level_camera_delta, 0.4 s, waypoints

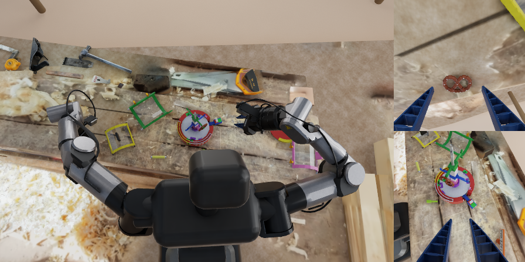R 180 1010 364, -55 80 23, 35 -2 94, 28. L -556 1235 319, -12 97 -22, 88 0 -48, 76. Camera 1271, 1 95 30, 100 -1 0

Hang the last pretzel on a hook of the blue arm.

R500500500500500500501 L493524489499501500501
